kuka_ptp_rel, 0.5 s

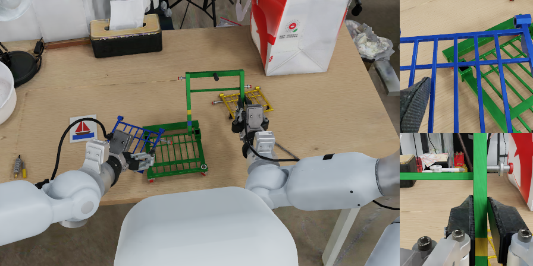R joints 34 45 -99 107 88 35 63, 672 -197 158, 100 -2 -9, -2 -100 -4, 10. L joints -47 -38 100 -116 -104 -2 -29, 583 82 122, 76 -41 -50, -48 -88 0, 80. Camera -122 22 1037, 62 -8 -78, -13 -99 0

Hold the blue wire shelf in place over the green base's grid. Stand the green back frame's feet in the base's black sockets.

R: PTP_REL {A1 -8.24, A2 2.33, A3 7.47, A4 -2.43, A5 -10.33, A6 -1.72, A7 5.08}
R: GRIP(0.0)
L: GRIP(39.8)
